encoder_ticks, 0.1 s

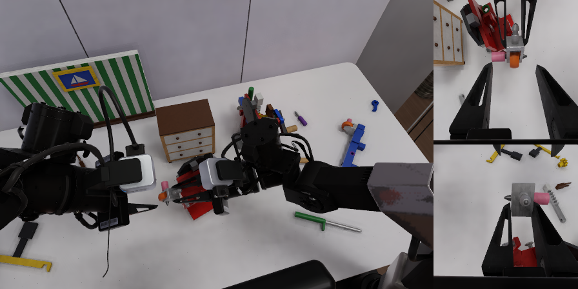R joints 42 103 -56 -27 39 -28, 261 45 181, 11 95 -28, 98 -6 20, 18. L joints -33 99 -104 64 -25 60, 257 87 223, 12 -61 -78, -98 6 -20, 40. Camera 58 25 663, 51 -13 -85, -26 -97 0
2525,3219,1414,1746,2492,1729,18,1674,3171,863,2773,1760,2726,40

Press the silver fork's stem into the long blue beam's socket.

2525,3219,1414,1746,2492,1729,0,1659,3163,932,2703,1759,2708,37
